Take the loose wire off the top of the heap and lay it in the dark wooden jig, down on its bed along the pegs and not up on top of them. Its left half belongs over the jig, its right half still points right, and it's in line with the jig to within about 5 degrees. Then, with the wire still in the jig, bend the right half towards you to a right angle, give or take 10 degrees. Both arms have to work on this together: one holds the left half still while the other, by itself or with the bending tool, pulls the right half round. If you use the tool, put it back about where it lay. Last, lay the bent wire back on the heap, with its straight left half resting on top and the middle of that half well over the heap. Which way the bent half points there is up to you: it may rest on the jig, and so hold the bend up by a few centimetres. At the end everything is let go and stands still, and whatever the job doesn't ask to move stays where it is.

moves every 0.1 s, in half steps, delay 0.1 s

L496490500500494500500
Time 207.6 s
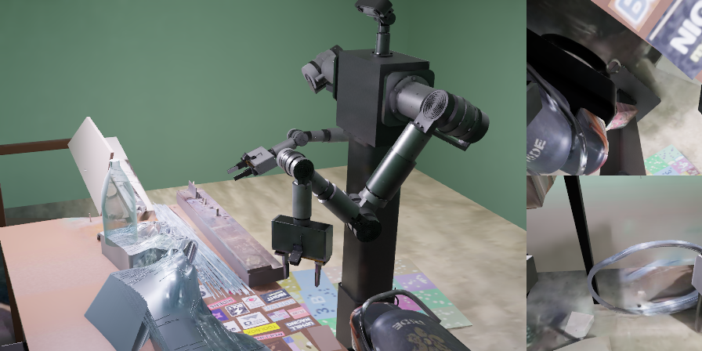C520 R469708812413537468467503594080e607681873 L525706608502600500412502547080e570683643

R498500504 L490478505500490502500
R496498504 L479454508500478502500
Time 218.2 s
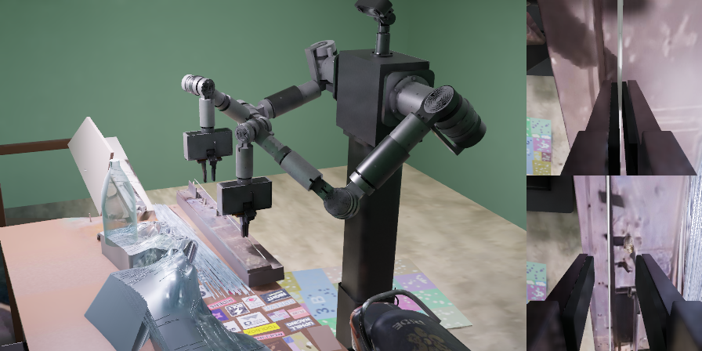C520 R456685729499600500408499461021e493650786 L486700662499600501408500461002e550661632

R520570474 L500514498
R509560489 L502512498
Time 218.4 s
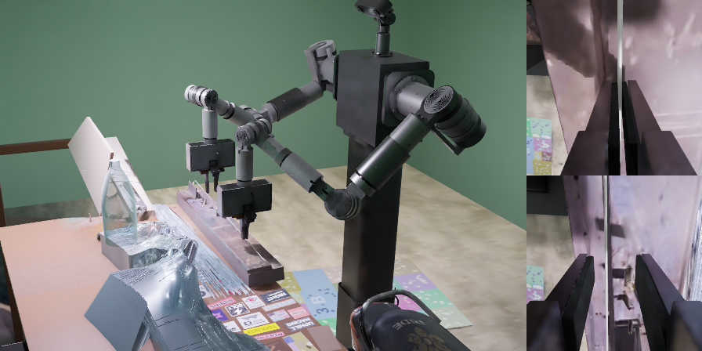C520 R458692725499600500408499460021e497653783 L486702662499600501408500461002e551661632

R506542497 L502508500e505510508
R504524502 Le503508508
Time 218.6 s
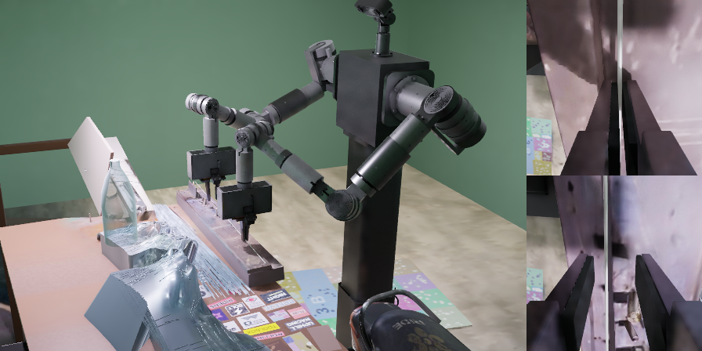C520 R459698724500600500408500460021e498655783 L486703661499600501408500461002e551662632

R500512502
R500504502
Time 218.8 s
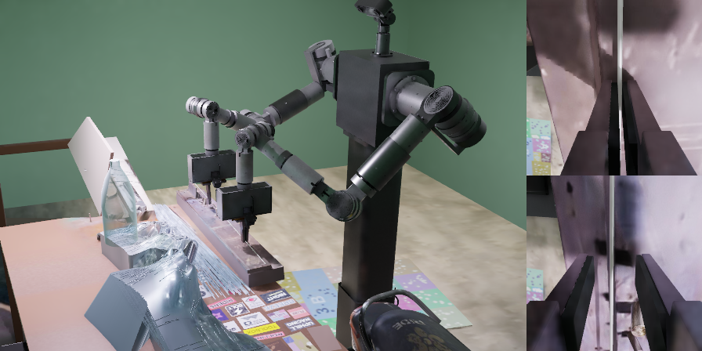C520 R459700724500600500408500460021e499656784 L486703661499600501408500461002e551663633

hold
hold
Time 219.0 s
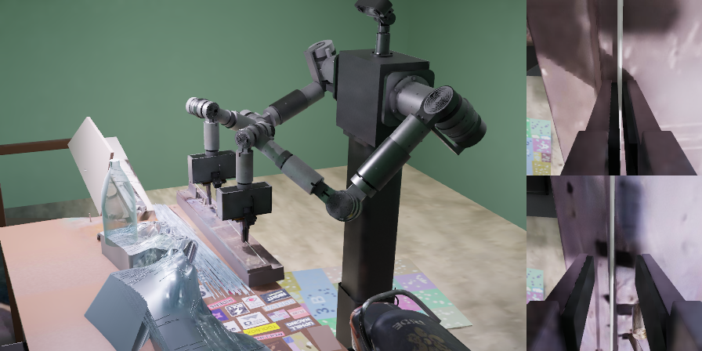C520 R459700724500600500408500460021e499656784 L486703661499600501408500461002e551663633

hold
R502502500
R502506500 L500502500
R502510500
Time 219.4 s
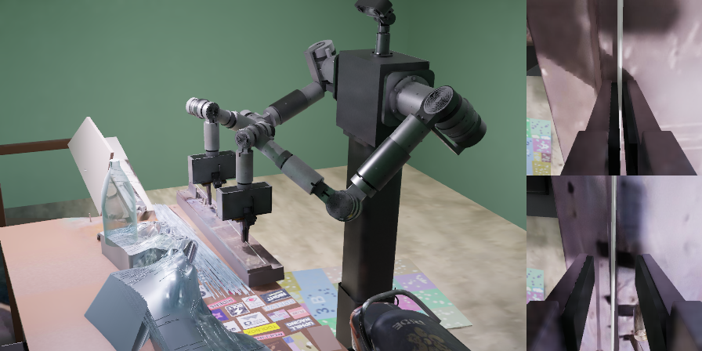C520 R459700724500600500408500460021e499656784 L486703661499600501408500461002e551663633

R502512502
R502512502
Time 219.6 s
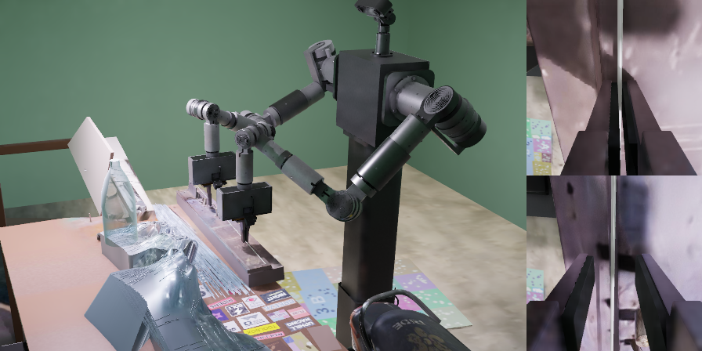C520 R460701724500600500408500460021e499657784 L486703661499600501408500461002e551663633

R500512500
R500512500 L500502500
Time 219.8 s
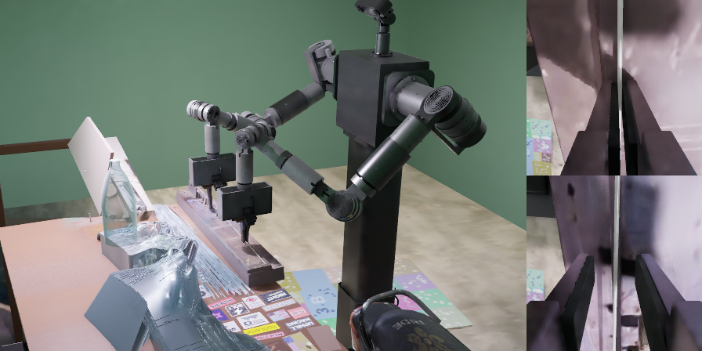C520 R460702723500600500408500460021e500658784 L486703661499600501408500461002e551663633

R502506500
R502506500
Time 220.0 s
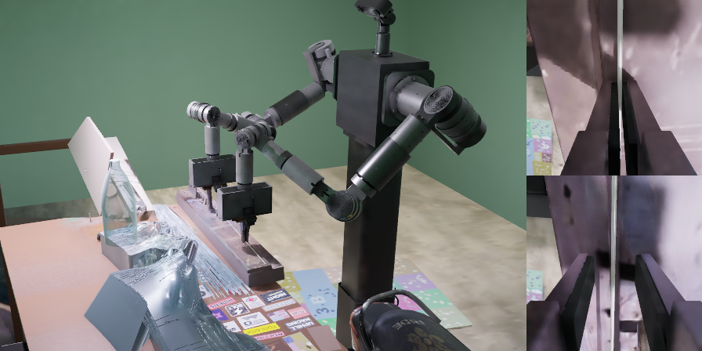C520 R460703723500600500408500460021e500658784 L486703661499600501408500461002e551663633

R500508500
R500508502
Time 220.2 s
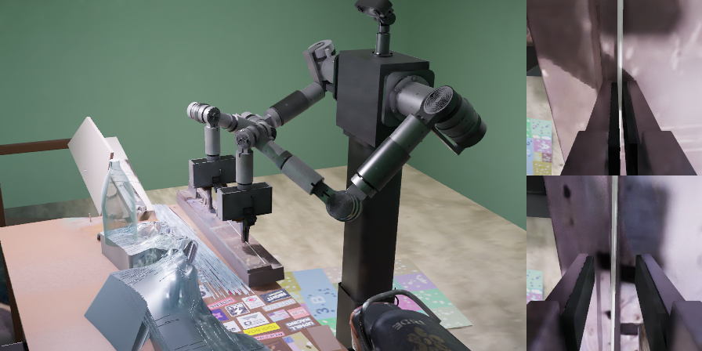C520 R460704723500600500408500460020e500658784 L486703661499600501408500461002e551663633

R500500500
R500500500
R500500502
R502498502
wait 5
R500500500500500500481
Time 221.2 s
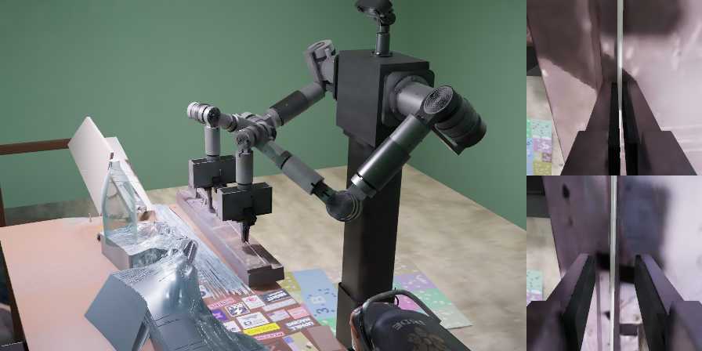C520 R460704723500600499408500460020e500658784 L486703661499600501408500461002e551663633

R500500500500500500481
hold
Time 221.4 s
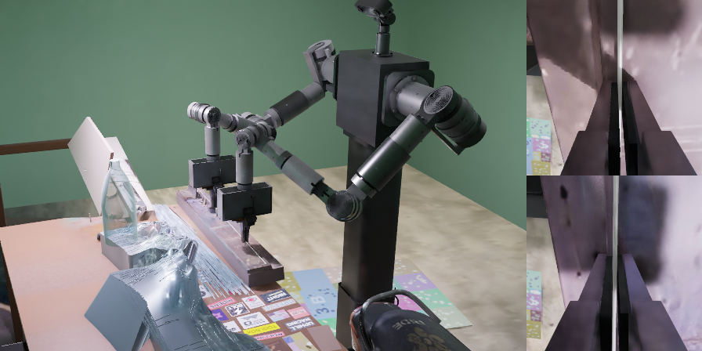C520 R459704723499600499408499460002e500658784 L486703661499600501408500460002e551663633

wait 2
R502500500500504500500
R506500501500508500500
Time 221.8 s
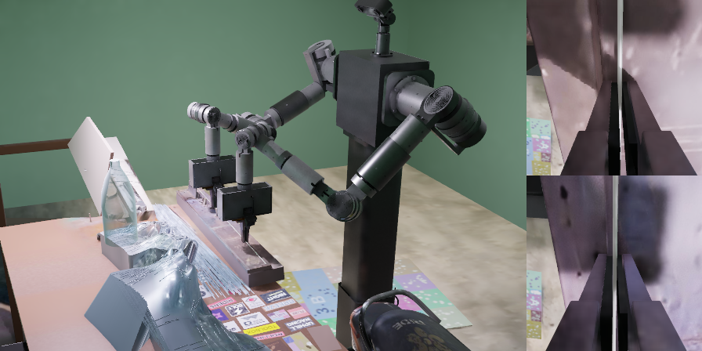C520 R460704723499600499408499461002e500659784 L486703661499600501408500461002e551663633

R515500505500518500500
R521500508500528500500
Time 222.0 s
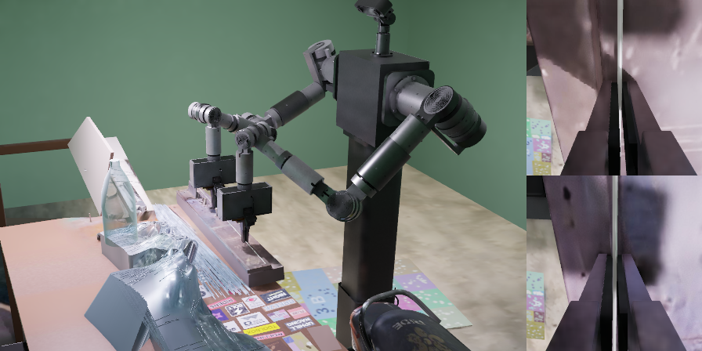C520 R461704724499600500407499464002e501659784 L486703661499600501408500461002e551663633

R529502507500538500500
R535504505500544500500
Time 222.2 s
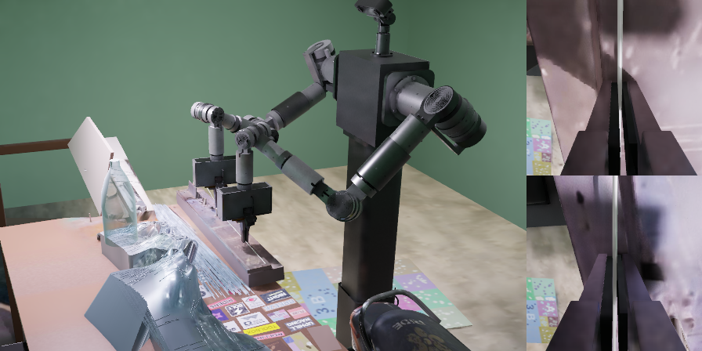C520 R463704724499600500403499476002e503661784 L486703661499600501408500461002e551663633

R540506502498546500500
R542506498498548500500
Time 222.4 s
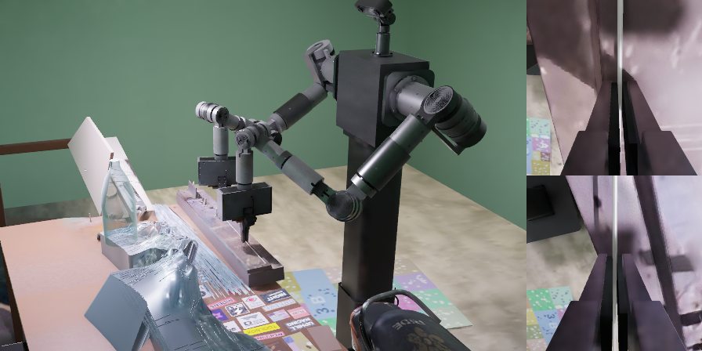C520 R467704725499600500400499493002e506664784 L486703661499600501408500460002e551663633

R542506494500548498500
R541502492500548498500e523514494
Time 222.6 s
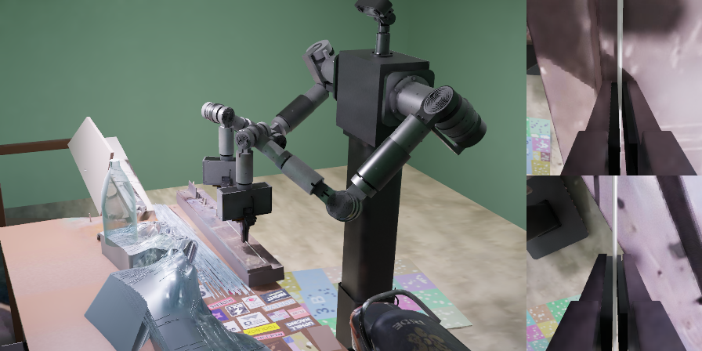C520 R471704725499600500401499511002e510666783 L486703661499600501408500460002e551663633

R541502488500550500500e520512494
R537502486500548500500
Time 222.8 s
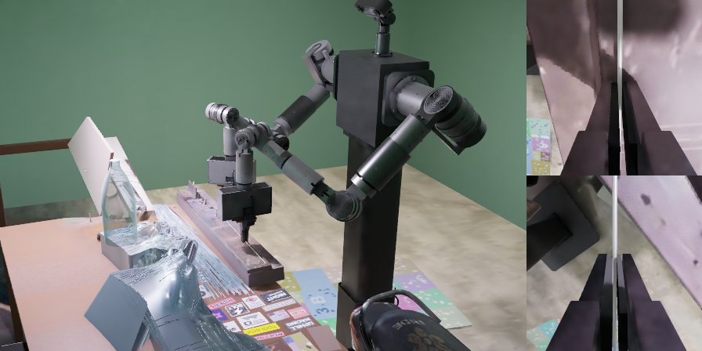C520 R476705724500600500406500535002e513668782 L486703661499600501408500460002e551663633

R536500480500548500500
R536502478500548500500
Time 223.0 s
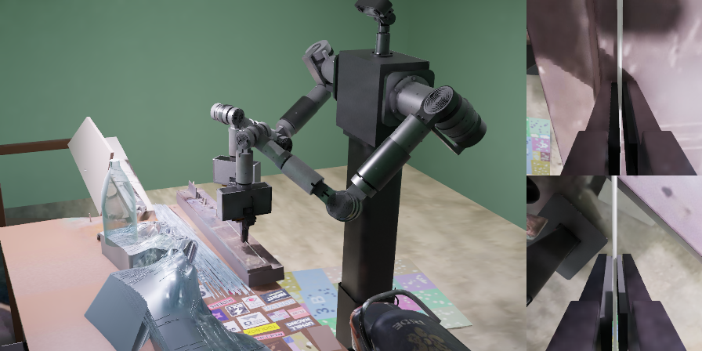C520 R479705723499600500412499547002e516668780 L486703661499600501408499460002e551663633

R536502474498548500500e519500486
R533502471498548498500e511496489
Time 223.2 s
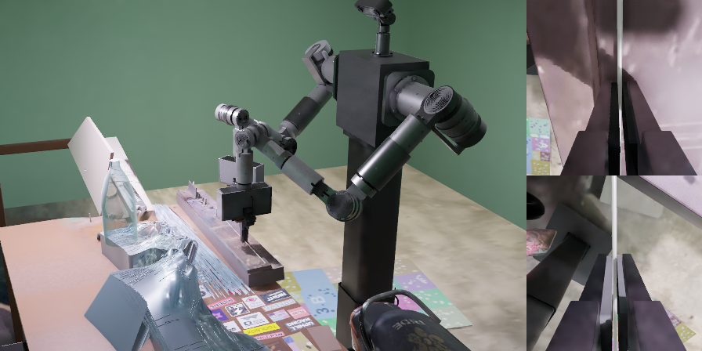C520 R483705720499600500422500563002e519669778 L486703661499600501408499460002e551663633

R526500473500546500500
R525500471502546500500
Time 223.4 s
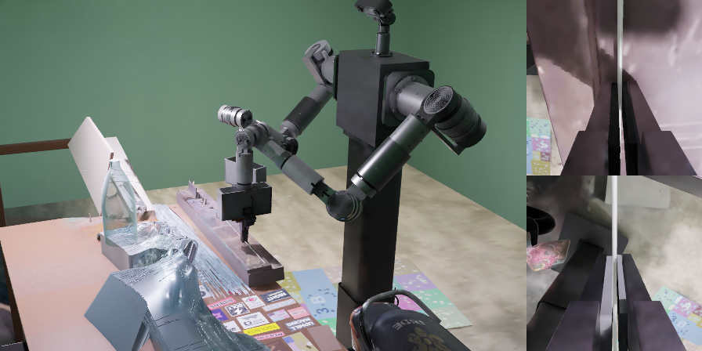C520 R486705717500600499435500576002e520668777 L486703661499600501408499461002e551663633

R521500472500540498500
R514498477500532500500
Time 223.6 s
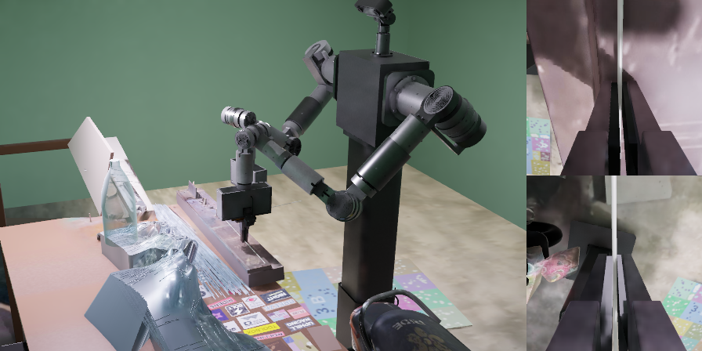C520 R489705714500600499451501587002e522667775 L486703661499600501408499461002e551663633

R507498485500520500500
R501498492500512500500
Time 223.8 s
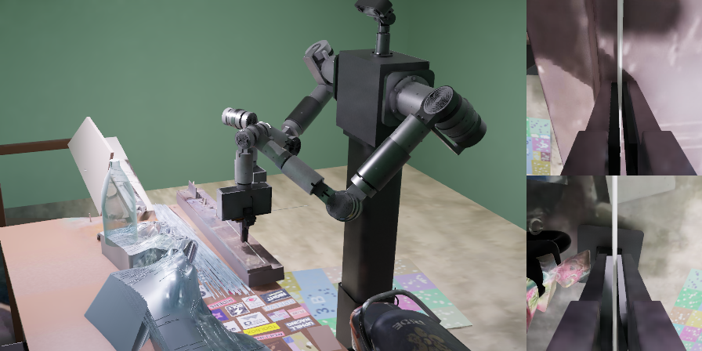C520 R490705712500600499457501590002e522666774 L486703661499600501408499461002e551663633

R500500496500508500500
Re490500505
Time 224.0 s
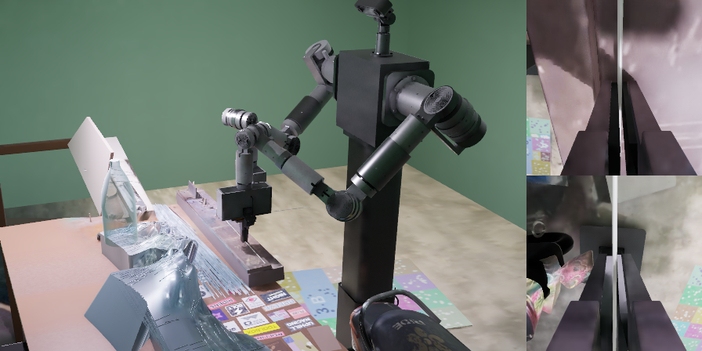C520 R490705711501600499460501592002e521666774 L486703661499600501408499461002e551663633

Re490500505
hold
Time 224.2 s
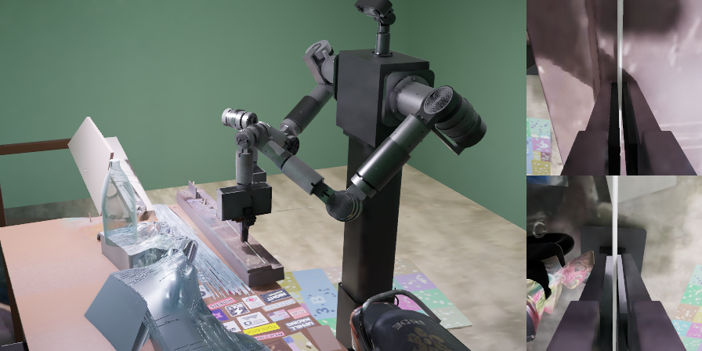C520 R490705711501600499461501592002e520666774 L486703661499600501408499461002e551663633

hold
hold
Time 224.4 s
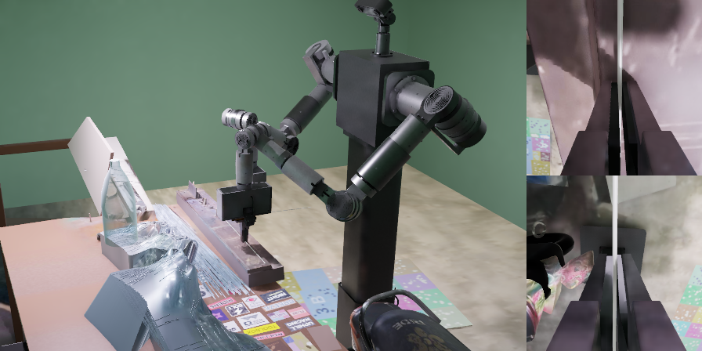C520 R490705711500600499461501592002e520666774 L486703661499600501408499460002e551663633

hold
hold
R500498500500500500540
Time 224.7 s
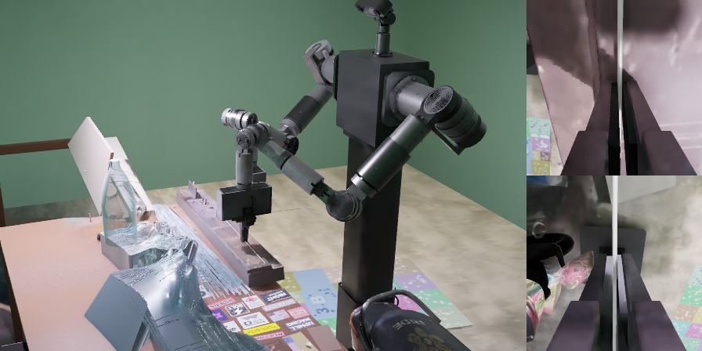C520 R490705711500600499461501592002e520666774 L486703661499600501408499460002e551663633

R500498500500500500540
R500488500500498502540
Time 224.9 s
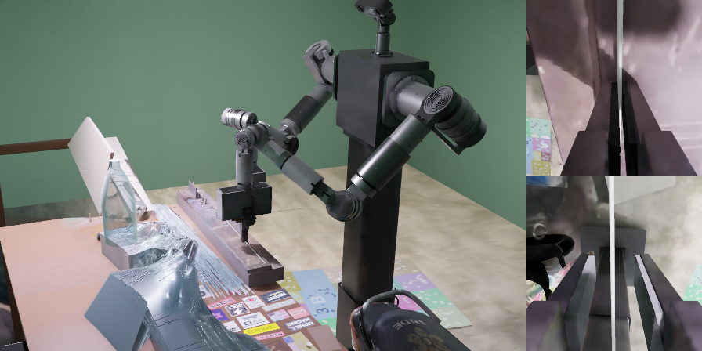C520 R490705711500600499462501592030e520666774 L486703661499600501408499461002e551663633

R502480500500498500540e476490504
R498456502500500500525e466480503
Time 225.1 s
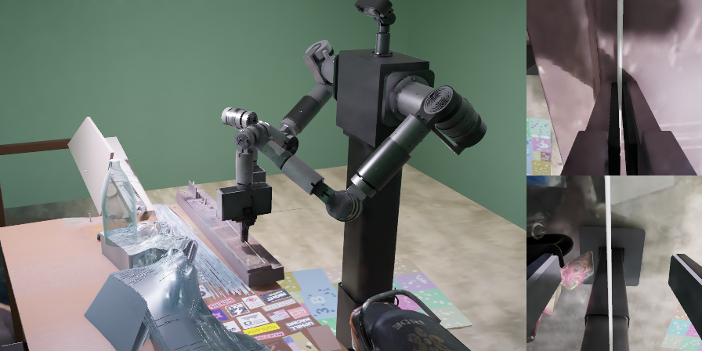C520 R490704711501600499462501592066e519665775 L486703661499600501408499461002e551663633

R487436511500500504505
R482426524497498506500 L500492500
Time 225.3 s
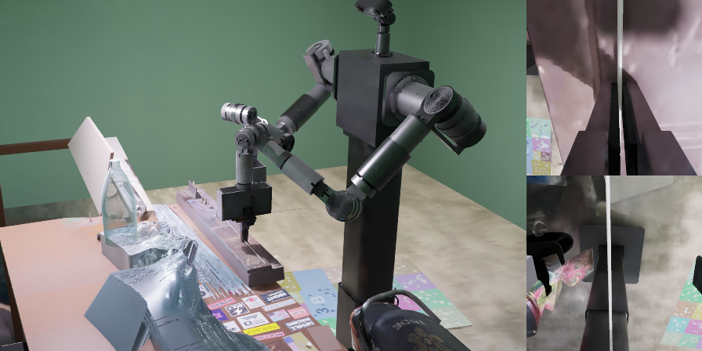C520 R490699712500600500462500592081e516663775 L486703661499600501408499461002e551663633

R477424536495500509500 L500484500
R471434551495500513500 L487472493
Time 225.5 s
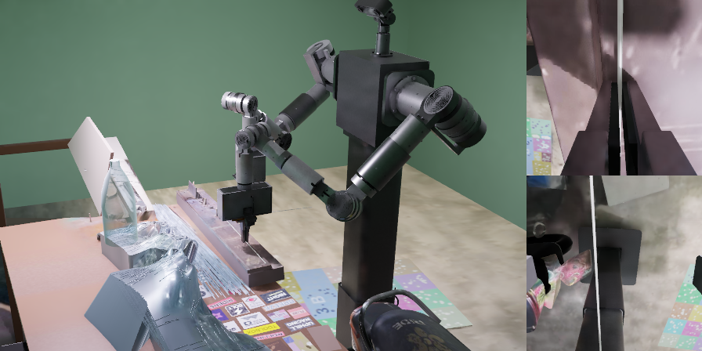C520 R488691716498600499461500592081e513661775 L486703661500600501408500461002e551662633

R466446562493500513500 L473460487502498500499
R469460555493500511500e456504543 L453474476504496502499
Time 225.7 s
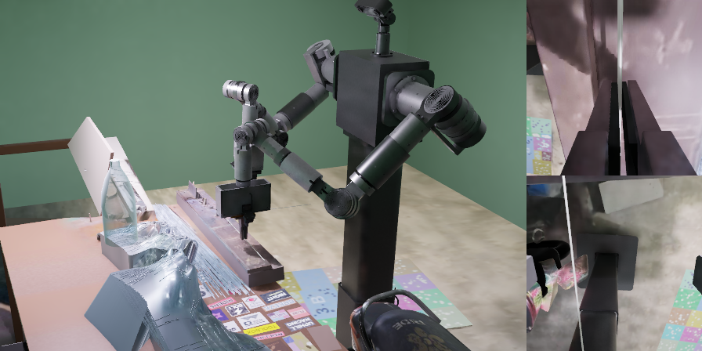C520 R485684721493600497461500592081e510661778 L484700660500600502408500460002e550660633

R472470547497500510500e460500538 L437492468
R477480534499500508500 L434498462504496500499
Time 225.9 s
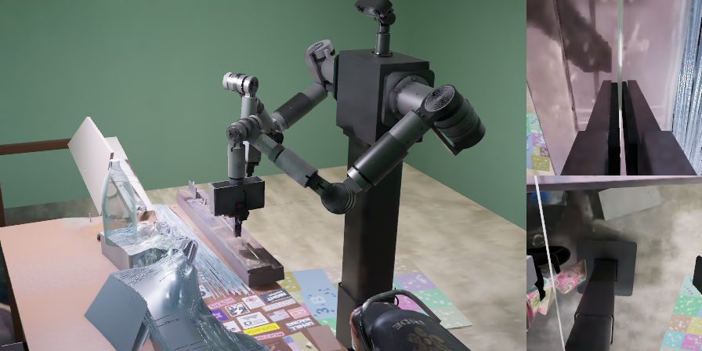C520 R483680727490599495461501592081e506662782 L479698657499600503409501460002e547656632

R488488519 L434498462504494500499
R495496509 L438504462504494502499
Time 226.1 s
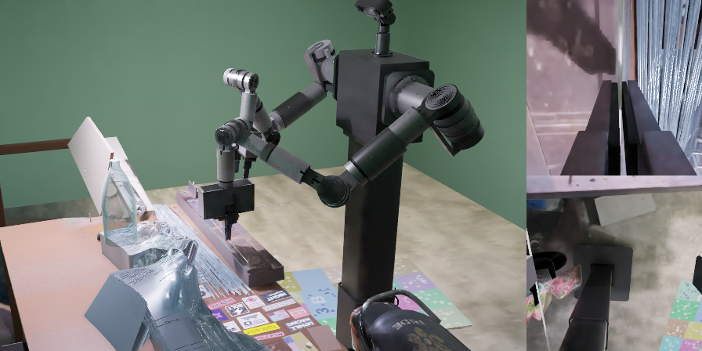C520 R481678730488599494462501592081e503662784 L472699653500600505409502458002e544650631

L440510466506496501499
L464528477508498501499
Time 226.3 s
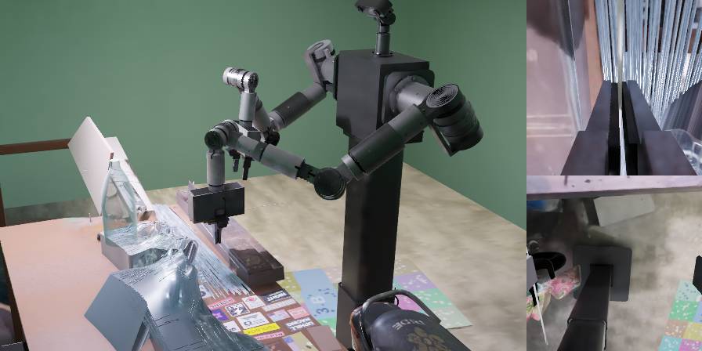C520 R480678731487599494462500592081e503662785 L465700650499600507410502457002e542645631

L485542491510498503499
Re489496507 L496542496508498503499
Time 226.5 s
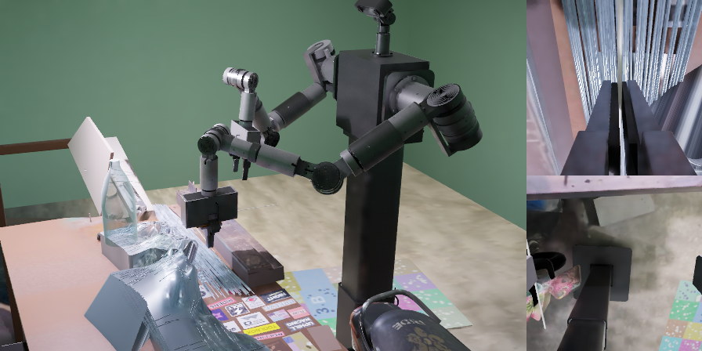C520 R480678731487599494461500592081e503662785 L461702648497599510410502457002e541643631

Re487496509 L502536498506498503499
L502526500e510512483
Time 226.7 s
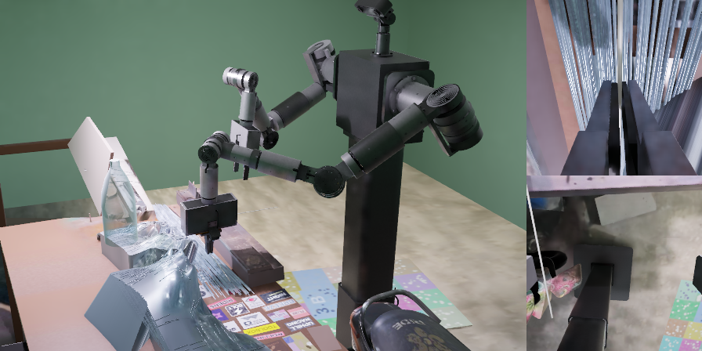C520 R481678731488599494461501592081e502662785 L461707648496599513410502456002e542645630

L502518498504500500499e506502483
L501506494
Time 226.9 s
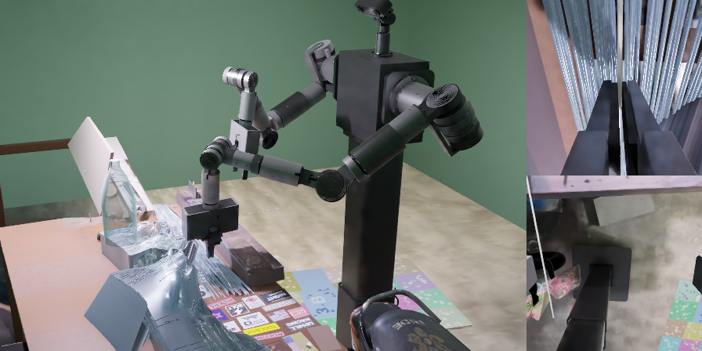C520 R480678731487599494461500592081e502662786 L462710649495599516410503456002e543647629

hold
hold
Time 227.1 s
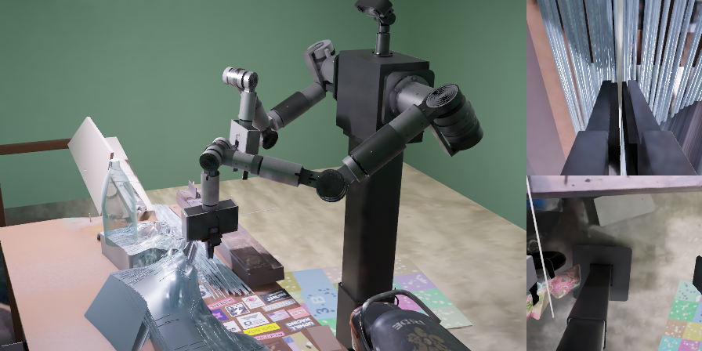C520 R480678731488599494461501592081e502661786 L461710648495599516410503456002e543646628

hold
hold
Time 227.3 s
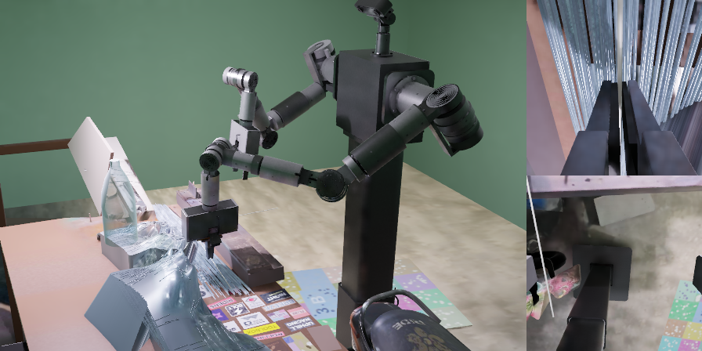C520 R481678731488599494461501592081e501661786 L461710648495599516410503456002e543646628

hold
L500500500500500500535
L500500500500500500535
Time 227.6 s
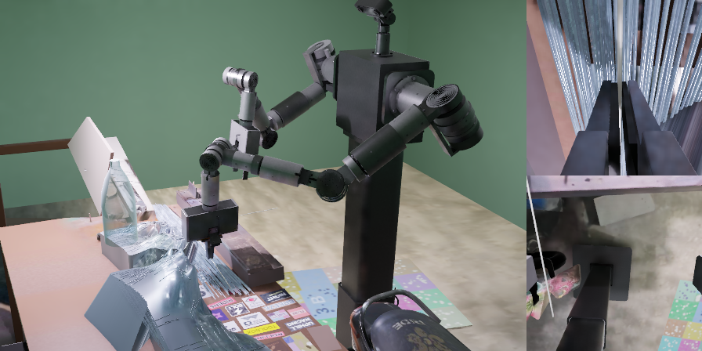C520 R481678731488599494461501592081e501661786 L461710648495599516410503456010e543646628

L500500500500500500518
hold
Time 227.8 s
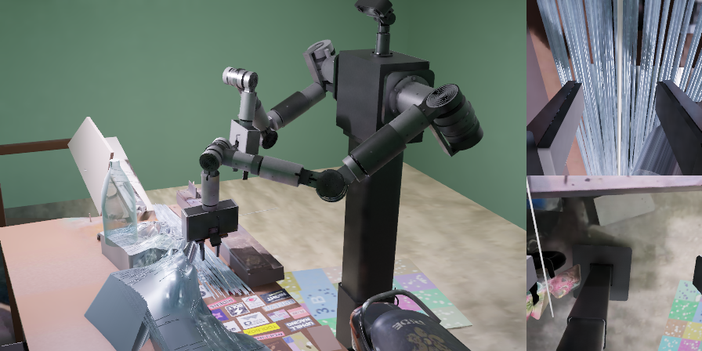C520 R481678731488599494461501592081e501661786 L461710648495599516410503456036e543646628

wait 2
L500490498
L502478496
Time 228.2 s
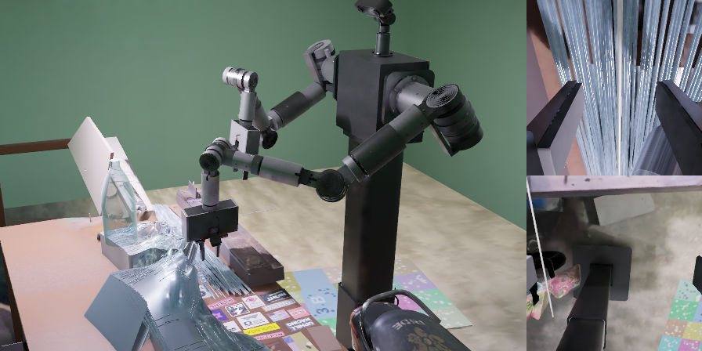C520 R481678731488599494461501592081e501661786 L462710648495599516410503456036e543646628

L501448492
L501426488
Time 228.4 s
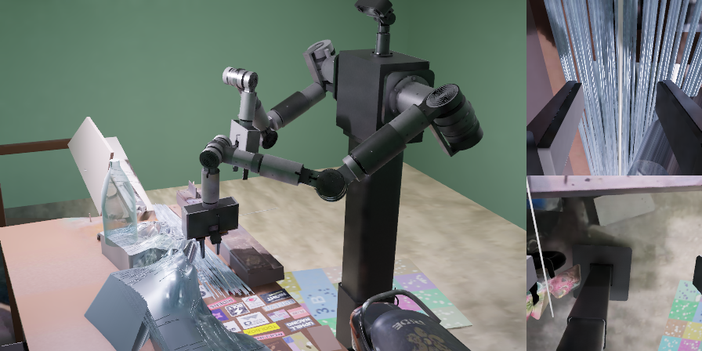C520 R481678731488599494461501592081e501661786 L462706648496599516410503457036e543645628

L500408484
L502396482
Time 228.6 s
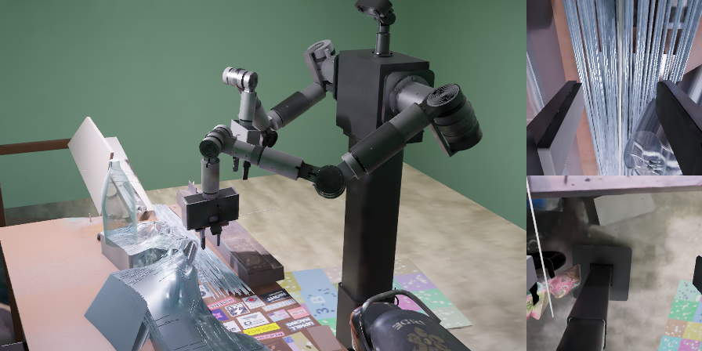C520 R481678731488599494461501592081e501661786 L463698646496599516410503457036e542642626

L500410484
L499426488
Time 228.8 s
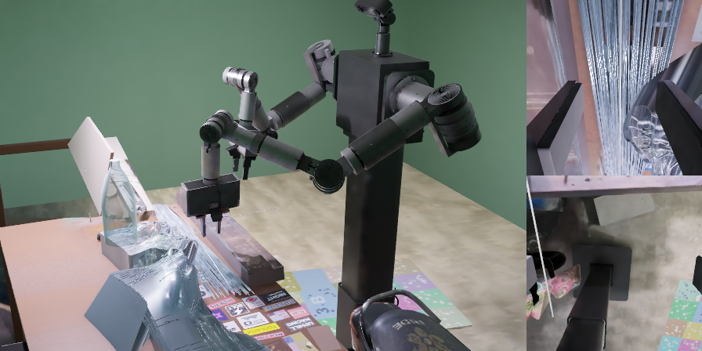C520 R481678731488599494461501592081e501661786 L463685644495599516410503457036e541637624

L499450492
L497470494
